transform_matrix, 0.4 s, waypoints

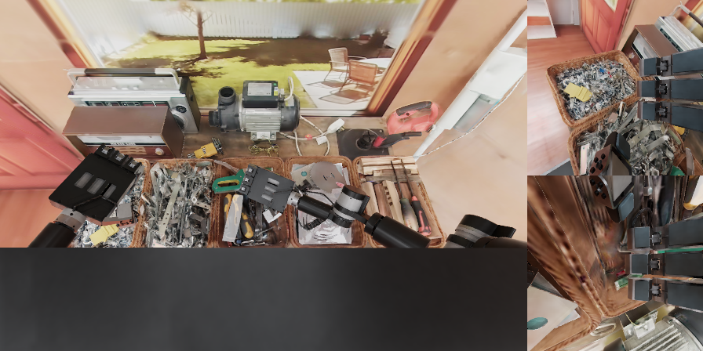R 393 -2 34, 38 -19 -90, -84 -48 -26, 17, tips -111 -69 128, -91 -89 120, -68 -108 122, -47 -128 116. L 281 348 255, -5 38 -92, 94 34 9, 41, tips -112 65 131, -107 111 130, -84 131 131, -61 150 124. Base. Head 0 63. Camera 42 0 864, 45 -1 -89, 0 -100 1
right matrix: 0.380 -0.842 0.383 0.393 -0.859 -0.475 -0.192 -0.002 0.344 -0.256 -0.903 0.034; gripper: 0.017; thumb: -0.111 -0.069 0.128; index: -0.091 -0.089 0.120; middle: -0.068 -0.108 0.122; ring: -0.047 -0.128 0.116
left matrix: -0.344 0.938 -0.048 0.281 0.862 0.335 0.381 0.348 0.373 0.089 -0.923 0.255; gripper: 0.041; thumb: -0.112 0.065 0.131; index: -0.107 0.111 0.130; middle: -0.084 0.131 0.131; ring: -0.061 0.150 0.124
base: 0.000 0.000 0.000
head: 0.000 1.100

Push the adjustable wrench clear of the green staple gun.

right matrix: 0.360 -0.852 0.380 0.398 -0.861 -0.460 -0.216 -0.010 0.358 -0.250 -0.900 0.032; gripper: 0.016; thumb: -0.110 -0.069 0.128; index: -0.092 -0.089 0.121; ring: -0.047 -0.129 0.116
left matrix: -0.344 0.938 -0.048 0.281 0.861 0.336 0.381 0.348 0.374 0.090 -0.923 0.255; gripper: 0.040; index: -0.107 0.110 0.130
base: 0.000 0.000 0.001
